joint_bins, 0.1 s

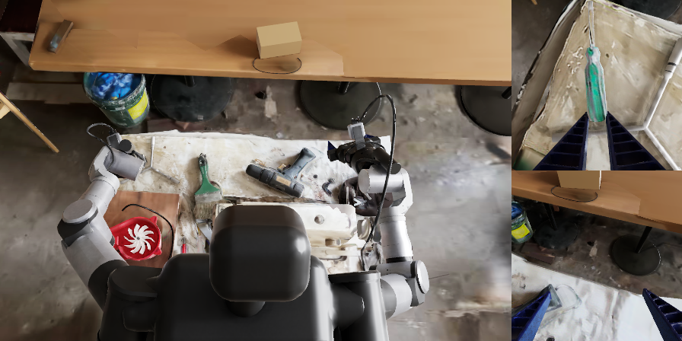R joints -17 -36 1 -89 -47 46 -106, 530 -319 169, 77 22 -61, 29 -96 3, 103. L joints -48 48 -57 -49 57 44 44, 481 407 31, 35 17 -92, 42 -91 -1, 21. Camera -27 -11 1427, 33 -1 -94, 0 -100 1

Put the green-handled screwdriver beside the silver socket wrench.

128 128 128 128 128 128 128 255 128 125 128 134 129 126 131 0
